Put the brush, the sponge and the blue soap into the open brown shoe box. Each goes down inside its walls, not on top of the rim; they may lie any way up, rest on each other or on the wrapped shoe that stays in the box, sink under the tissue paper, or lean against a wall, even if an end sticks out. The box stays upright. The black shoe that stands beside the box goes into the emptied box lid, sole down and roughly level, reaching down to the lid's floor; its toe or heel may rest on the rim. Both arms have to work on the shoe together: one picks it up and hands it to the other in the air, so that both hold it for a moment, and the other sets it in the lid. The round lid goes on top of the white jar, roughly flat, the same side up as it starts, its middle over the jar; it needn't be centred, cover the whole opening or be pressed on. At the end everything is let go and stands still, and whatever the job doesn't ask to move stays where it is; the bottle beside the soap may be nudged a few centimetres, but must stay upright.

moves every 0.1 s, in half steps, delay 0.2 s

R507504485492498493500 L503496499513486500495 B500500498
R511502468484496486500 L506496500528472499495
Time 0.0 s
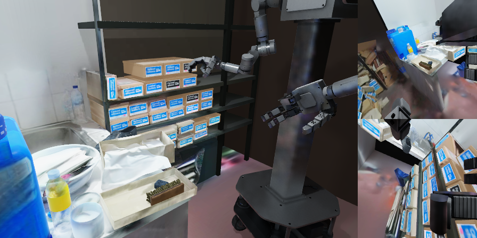C520 R531562641438569462548494412124e631528669 L593571447434551445441509580129e681524459 E500545

R517506455477494480500 L508494503534466499500
R521508448474494477500 L508492501539462498500
R522508446472494476500 L510494501540462499500
R521506444470494475500 L508492501540462499500
R521508444471494474495 L508492503539460498500
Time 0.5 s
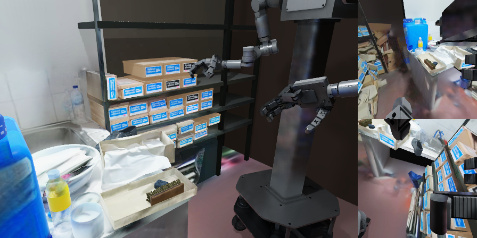C520 R536564631453570447548470417124e635528668 L594569446450567445420490560123e681525467 E500545

R521508444471494474495 L508492501538460500500
R523508444471494474500 L508492501540460499500
R523506444470494475500 L508492501539460498500
R521506444470494475500 L508492503538462500500
R521508444471494474500 L508492503540462499500
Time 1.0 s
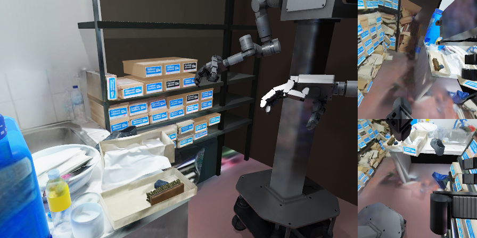C520 R543568616474563426539437433118e636528665 L596566445470586459405476519123e680526482 E500545

R521508444471494474500 L506492500540460499495e511490556
R521508444470494475500 L506492500538460500500e518490559
R521506444470494475495 L508494501539460498500
R520506446473494474495 L508494501539460498500
R520508446473494474500 L508492501539460498500e499476561
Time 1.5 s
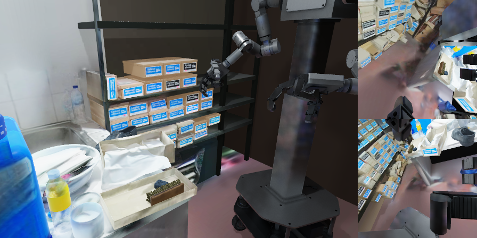C520 R549571600492544410523413456115e634527661 L598563445482597485406478473117e679522498 E500545

R521508444471494474500 L508492503540460499500e506474557
R520508446472494476500 L508492501539460498500
R519508447472494476500 L508492501539460498500
R517506455476496477500 L506494500538462500500e488464549
R513504460478496482500e500496475 L506494502536466499500e499468542
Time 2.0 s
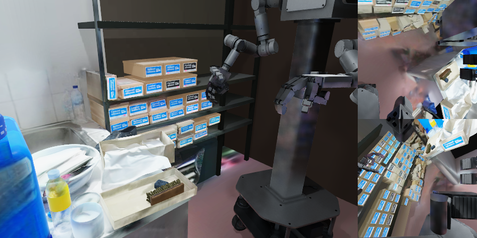C520 R555574585506518402501402482112e630527658 L600560444483597515424497435117e675514514 E500545

R511504468484496486500e510496470 L506496502530472499500
R509502473485498487500 L504498501523476499500
R502500486494500494500 L501500503513486498500
R497498497e503498492 Le515502505
L499502504e521508501
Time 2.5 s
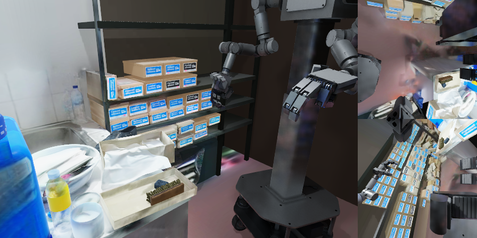C520 R559575576510500401485401498112e629526654 L602558444477591535445517419117e671505524 E500545

R497498503 L501504504
R497500503 L501504503
hold
hold
hold
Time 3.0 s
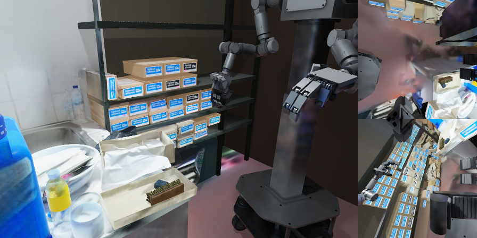C520 R559575575510500400485401499112e629526653 L601558444477591535446518418117e672505524 E500545

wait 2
B505500499
B510500497
B515499496
B518499495
B519499495
B520499495
B520499495
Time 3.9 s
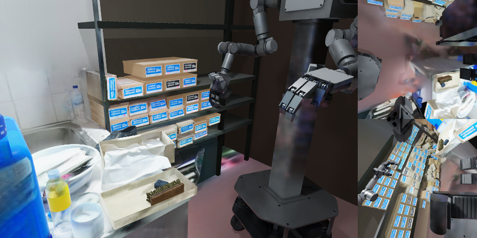C520 R556575575509500400485401498112e627526652 L598558443477591536445518418117e669505523 E500545

B520498494
B520498494
B519498494
B519498495
B519498495
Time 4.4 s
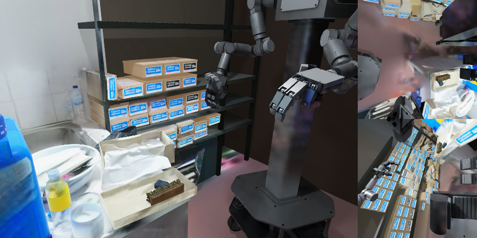C520 R550575575508500400485401499112e622526651 L590558442478591536444518419117e662505521 E500545

B519498494
B520498494
B520499494
B520499494
B520499495
